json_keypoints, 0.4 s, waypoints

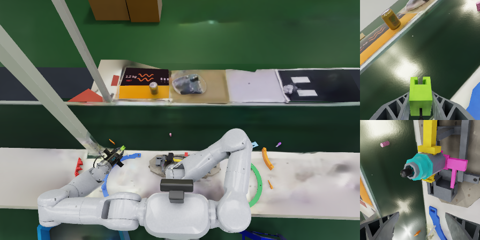R 314 92 172, 57 34 -74, -81 10 -58, 45. L 414 381 100, 85 -29 -43, -50 -71 -50, 20. Camera -124 -32 1317, 53 4 -85, 3 -100 -2
{"right": {"points": [245.5, 50.8, 261.6, 340.7, 88.4, 191.1, 288.2, 95.2, 153.6]}, "left": {"points": [311.2, 415.5, 152.6, 403.7, 366.6, 90.5, 423.4, 394.8, 110.4]}}

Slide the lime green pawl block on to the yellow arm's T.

{"right": {"points": [245.8, 50.5, 261.6, 341.1, 87.8, 190.9, 288.0, 94.8, 153.3]}, "left": {"points": [334.8, 346.8, 159.5, 423.0, 282.4, 108.9, 434.5, 289.7, 123.5]}}
